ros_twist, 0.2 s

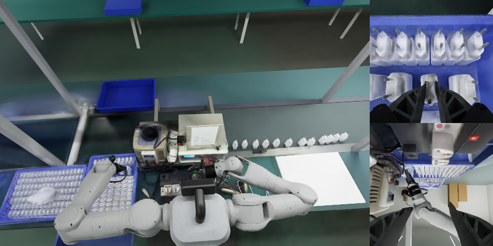R 226 28 265, 0 93 -38, -100 0 0, 55. L 377 468 82, 41 0 -91, 0 -100 0, 15. Camera -143 47 1303, 57 -2 -82, -6 -100 -2

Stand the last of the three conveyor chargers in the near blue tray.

right_twist: {linear: {x: 0.000, y: 0.000, z: 0.000}, angular: {x: 0.00, y: 0.00, z: 0.00}}
right_gripper: {position: 0.055}
left_twist: {linear: {x: 0.003, y: 0.002, z: -0.006}, angular: {x: 0.00, y: -0.03, z: 0.02}}
left_gripper: {position: 0.030}
